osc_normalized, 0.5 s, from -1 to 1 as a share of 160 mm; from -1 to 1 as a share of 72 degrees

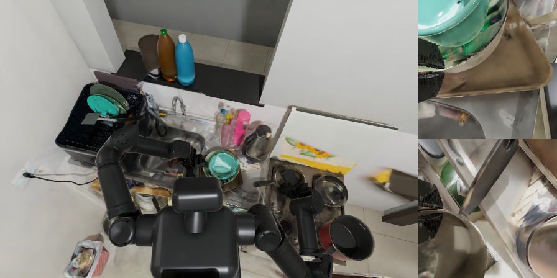R 287 -461 50, 40 21 -89, 63 -77 10, 7. L 402 -30 98, 16 -34 -93, 8 94 -33, 4. Camera -113 -28 1323, 49 -2 -87, -1 -100 2

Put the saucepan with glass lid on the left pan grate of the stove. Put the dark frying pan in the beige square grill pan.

[0.026, -0.013, -0.070, 0.005, -0.006, -0.001, 1.00, -0.007, 0.004, -0.086, -0.007, -0.004, 0.006, 1.00]
